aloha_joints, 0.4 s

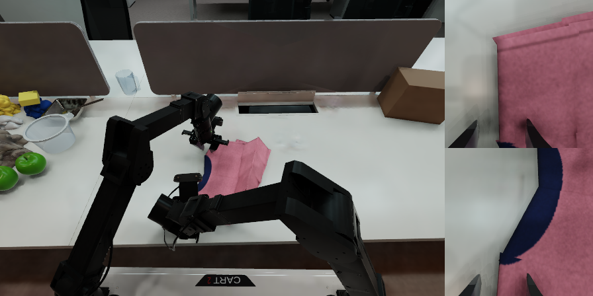R joints 70 124 79 -19 45 55, 262 95 21, 73 6 -68, 9 -100 0, 34. L joints -28 142 128 -63 -2 -8, 469 62 20, 15 -6 -99, -34 -94 1, 34. Camera -50 0 621, 66 1 -75, 1 -100 0
[-0.484, 2.485, 2.237, -1.102, -0.039, -0.133, 0.39, 1.230, 2.160, 1.381, -0.338, 0.783, 0.956, 0.39]

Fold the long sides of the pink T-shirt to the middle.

[-0.485, 2.499, 2.214, -1.067, -0.048, -0.135, 0.38, 1.229, 2.192, 1.369, -0.300, 0.782, 0.954, 0.38]
